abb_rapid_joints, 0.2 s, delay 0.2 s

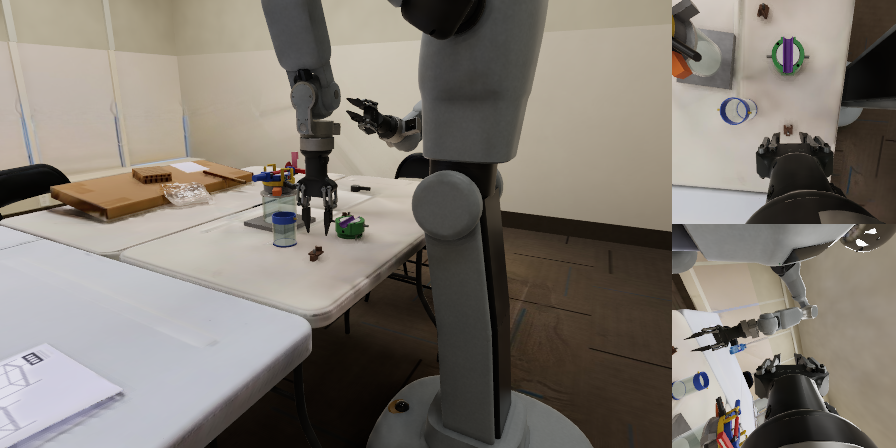R joints -12 18 -71 110 -41 37 56, 324 -68 338, 18 92 35, 19 -38 90, 32. L joints -54 -72 135 -126 -92 24 -3, 272 178 70, 0 0 -100, -100 -9 0, 45. Camera -246 975 371, 49 -82 -29, -86 -51 0
T_ROB_R: MoveAbsJ [-11.9,18.2,-71.3,109.8,-41.1,36.9,55.7], vmax, fine, tool0;
T_ROB_R: g_MoveTo 31.6;
T_ROB_L: MoveAbsJ [-54.4,-72.0,135.0,-126.3,-92.4,23.5,-2.9], vmax, fine, tool0;
T_ROB_L: g_MoveTo 45.0;

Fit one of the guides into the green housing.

T_ROB_R: MoveAbsJ [-7.0,17.4,-78.8,118.2,-24.3,41.7,45.2], vmax, fine, tool0;
T_ROB_R: g_MoveTo 31.4;
T_ROB_L: g_MoveTo 45.7;
